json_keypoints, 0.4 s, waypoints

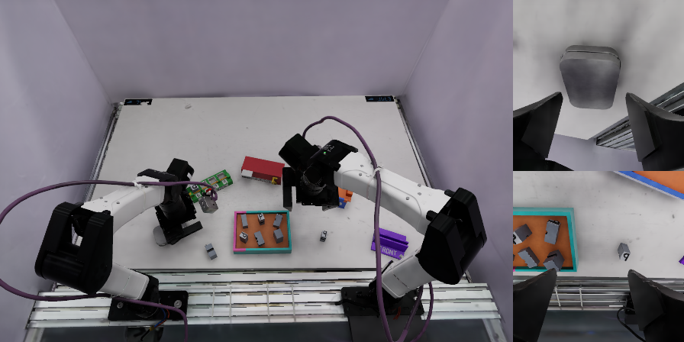R 219 -119 139, 30 0 -95, -1 -100 0, 84. L 205 270 38, 5 2 -100, -90 -43 -6, 79. Camera -172 7 881, 56 1 -83, -2 -100 -2
{"right": {"points": [183.2, -119.3, 253.1, 219.7, -67.0, 138.9, 219.1, -171.2, 138.6]}, "left": {"points": [198.9, 267.1, 157.9, 160.4, 248.7, 35.4, 249.6, 291.1, 40.9]}}

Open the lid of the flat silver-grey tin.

{"right": {"points": [183.1, -119.2, 253.1, 219.7, -67.1, 138.8, 219.0, -171.3, 138.6]}, "left": {"points": [201.5, 267.6, 151.4, 162.8, 250.8, 28.6, 253.0, 291.7, 34.7]}}
